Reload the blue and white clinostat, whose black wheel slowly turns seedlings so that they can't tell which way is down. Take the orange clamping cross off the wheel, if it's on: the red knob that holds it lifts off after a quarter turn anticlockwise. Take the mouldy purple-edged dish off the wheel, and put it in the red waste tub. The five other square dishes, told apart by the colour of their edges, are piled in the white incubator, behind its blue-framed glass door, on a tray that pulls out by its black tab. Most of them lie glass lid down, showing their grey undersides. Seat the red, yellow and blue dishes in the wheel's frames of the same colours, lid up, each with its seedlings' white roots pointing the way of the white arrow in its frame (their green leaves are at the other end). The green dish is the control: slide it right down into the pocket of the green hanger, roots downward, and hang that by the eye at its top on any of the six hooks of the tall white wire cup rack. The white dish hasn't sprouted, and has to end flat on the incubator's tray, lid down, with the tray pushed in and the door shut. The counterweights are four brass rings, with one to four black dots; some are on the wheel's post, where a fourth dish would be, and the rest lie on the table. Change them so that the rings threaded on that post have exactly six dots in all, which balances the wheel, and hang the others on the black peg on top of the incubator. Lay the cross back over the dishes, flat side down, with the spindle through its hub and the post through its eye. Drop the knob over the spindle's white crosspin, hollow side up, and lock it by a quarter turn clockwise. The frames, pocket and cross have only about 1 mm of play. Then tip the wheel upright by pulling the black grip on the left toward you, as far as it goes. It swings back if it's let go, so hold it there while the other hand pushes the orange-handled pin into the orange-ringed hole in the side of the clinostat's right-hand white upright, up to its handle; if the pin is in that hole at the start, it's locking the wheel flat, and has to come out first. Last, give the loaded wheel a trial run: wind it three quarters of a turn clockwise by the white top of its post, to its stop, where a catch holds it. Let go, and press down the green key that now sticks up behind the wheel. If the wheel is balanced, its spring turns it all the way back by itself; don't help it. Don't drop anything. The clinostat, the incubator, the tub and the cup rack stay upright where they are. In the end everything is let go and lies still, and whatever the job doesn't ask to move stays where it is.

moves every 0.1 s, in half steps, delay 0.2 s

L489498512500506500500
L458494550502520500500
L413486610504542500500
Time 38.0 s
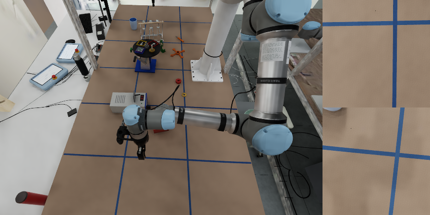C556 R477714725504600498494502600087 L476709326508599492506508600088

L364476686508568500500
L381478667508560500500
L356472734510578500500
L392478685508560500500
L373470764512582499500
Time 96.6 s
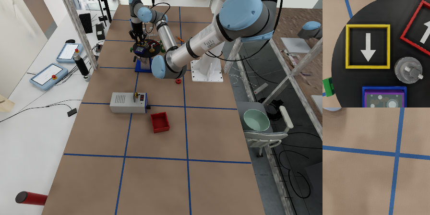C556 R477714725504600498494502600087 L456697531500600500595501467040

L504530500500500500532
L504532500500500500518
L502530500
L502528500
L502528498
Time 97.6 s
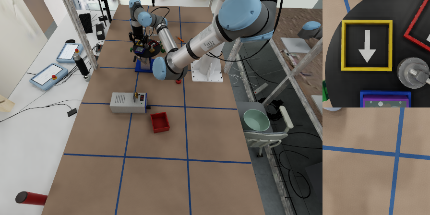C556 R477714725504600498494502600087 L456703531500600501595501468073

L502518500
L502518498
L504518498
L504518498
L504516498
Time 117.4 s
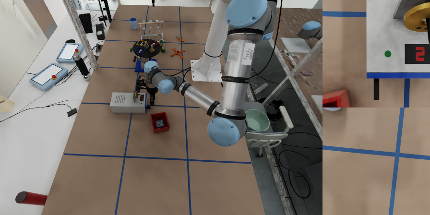C556 R477714725504600498494502600087 L483731419500600500503500600065

L472528491500500500478
L470528491500500500493
L476522493
L478520493
L478520493
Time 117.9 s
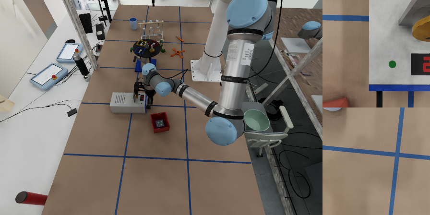C556 R477714725504600498494502600087 L480735418500600500502500600028

L478518493
L480518493
L482516493
L486516495
L490516496
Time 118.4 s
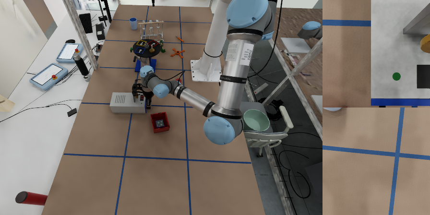C556 R477714725504600498494502600087 L477738417500600500503500600028

L492516496
L496516498
L498516498
L498516498
L498514498
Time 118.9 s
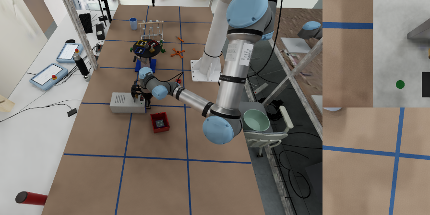C556 R477714725504600498494502600087 L476741417500600500502500600028

L498512500
L500512500
L500510500
L500510500
L500510498
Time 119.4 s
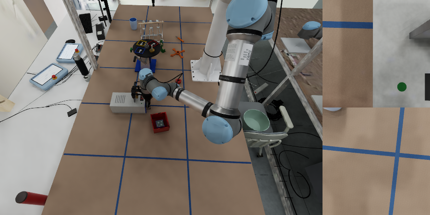C556 R477714725504600498494502600087 L476742417500600500502500600028

L500510498
L500510498
L500510498
L498510500
L498510500
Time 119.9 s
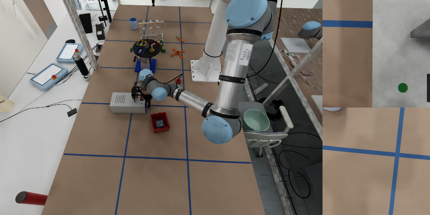C556 R477714725504600498494502600087 L476744417500600500502500600028

L498510500
L500508500
L500506498
L500504498
L500504498500500500472
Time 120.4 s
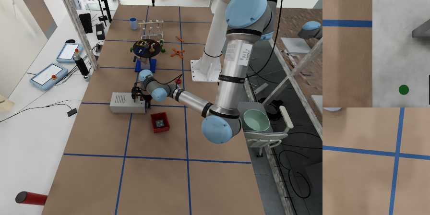C556 R477714725504600498494502600087 L476745417500600500502500600028

L500502498500500500472
L500502498500500500472
hold
L500502498500500500487
L502496496500500500491
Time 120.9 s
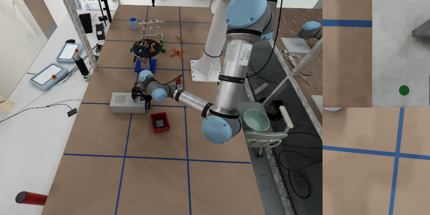C556 R477714725504600498494502600087 L476745417500600500503500600010

L502496496500500500491
L502496496500500500491
L502496496
L502496498
L500496500
L500496500
L498496502
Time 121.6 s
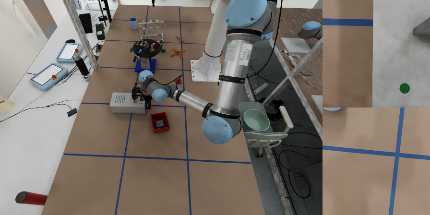C556 R477714725504600498494502600087 L476745416500600500503500600009

L498496502
L498498502
hold
hold
hold
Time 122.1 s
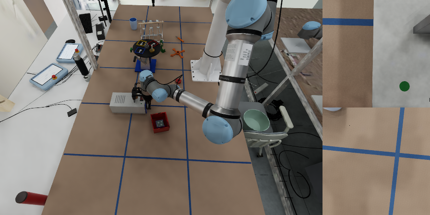C556 R477714725504600498494502600087 L476745416500600500502500600009

L504500504500492500491
L510500504500486500491
L522500507500472500491
L534502509500462500491
L530502509500466500491
L534502511500464500491
L537502512500462500491
L537502512500464498491
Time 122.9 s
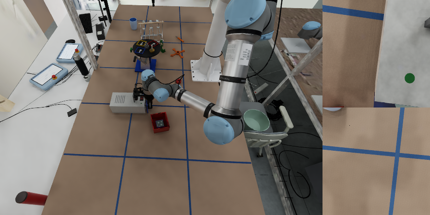C556 R477714725504600498494502600087 L479744417500600500487500599009

L539504516500460498491
L541504518500458498491
L537504518500462498491
L539504520498460500491
L539504522498458500491
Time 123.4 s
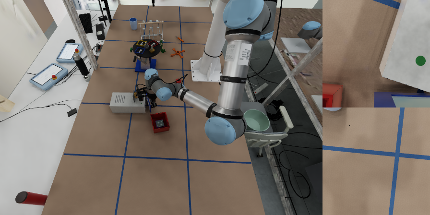C556 R477714725504600498494502600087 L484744420500600501467500594009

L537502520498462500491
L537502524500460500491
L537502526500458498491
L533504525500462498491
L533504529500458498491
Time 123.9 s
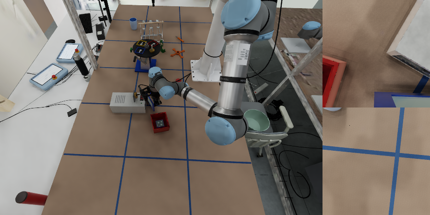C556 R477714725504600498494502600087 L489744424499600500448499586009

L533504531498456498491
L529504529498460500491
L527504531498460500491
L527504533498458500491
L523504531500462500491
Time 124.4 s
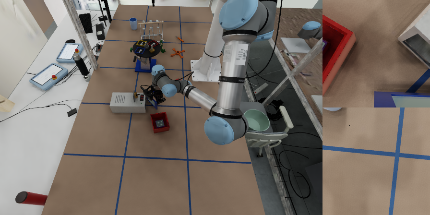C556 R477714725504600498494502600087 L493744428500600500431500572009

L524502535500460498491
L522502537500458498491
L519502533500462498491
L520502537500458500491
L518504539500458500491
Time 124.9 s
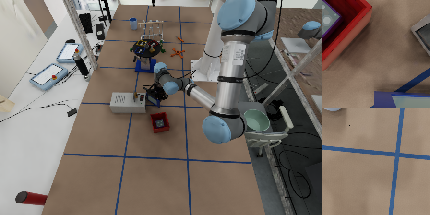C556 R477714725504600498494502600087 L496744433500600500417500556009

L516504535498462500491
L514504539498460500491
L512502542498458500491
L510502538500460500491
L508502540500458498491
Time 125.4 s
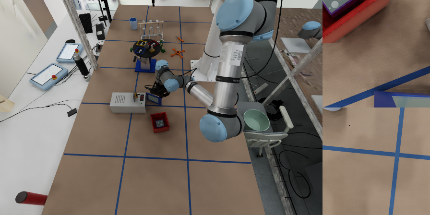C556 R477714725504600498494502600087 L498744439500600500407500538009

L508502542500458498491
L506504538500462498491
L504504540498460500491
L502506542498458500491
L502506536498460500491
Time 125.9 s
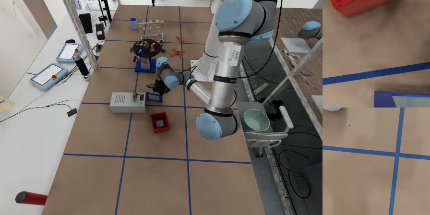C556 R477714725504600498494502600087 L499744445500600501401500517009

L498506538498458500491
L496504540500458498491
L496504536500462498491
L492504536500460498491
L492506536498458498491
